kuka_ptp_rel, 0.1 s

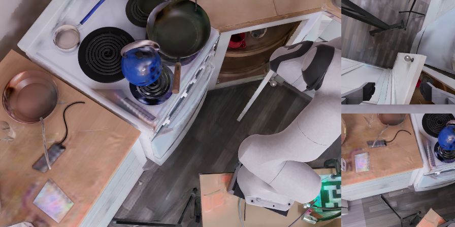R joints -103 32 12 -141 12 178 -156, -2 -468 -9, 11 -9 -99, 99 11 10, 76. Camera 233 260 1569, 9 -23 -97, -92 -38 0

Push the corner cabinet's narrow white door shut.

PTP_REL {A1 -0.82, A2 1.00, A3 0.41, A4 0.46, A5 -0.35, A6 0.70, A7 -0.24}
GRIP(77.8)
